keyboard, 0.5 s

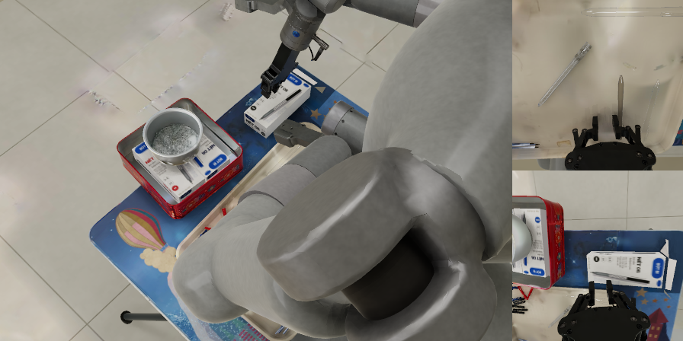R 32 895 711, -29 95 -7, 63 24 74, 19. L 154 969 483, 0 100 0, 63 0 78, 23. Camera 1003, 0 86 50, 100 0 0

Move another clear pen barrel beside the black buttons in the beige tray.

L> d6 w12 x1
